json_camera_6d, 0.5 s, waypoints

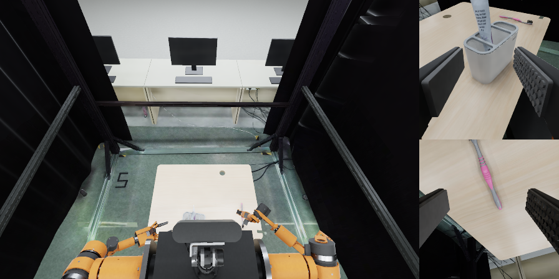R 241 517 1375, 0 30 95, -92 -38 12, 72. L -255 540 1239, 78 -9 62, 51 68 -53, 48. Camera 1491, 3 -64 -77
{"right": {"position": [0.241, 0.517, 1.375], "rotation": [-0.400, 0.874, -0.275, -0.916, -0.382, 0.121], "gripper": 0.072}, "left": {"position": [-0.255, 0.540, 1.239], "rotation": [0.374, -0.731, -0.570, 0.507, 0.677, -0.535], "gripper": 0.048}}

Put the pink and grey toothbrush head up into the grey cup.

{"right": {"position": [0.236, 0.564, 1.392], "rotation": [-0.040, 0.953, -0.301, -0.999, -0.043, -0.001], "gripper": 0.072}, "left": {"position": [-0.255, 0.537, 1.240], "rotation": [0.372, -0.731, -0.571, 0.505, 0.676, -0.536], "gripper": 0.049}}
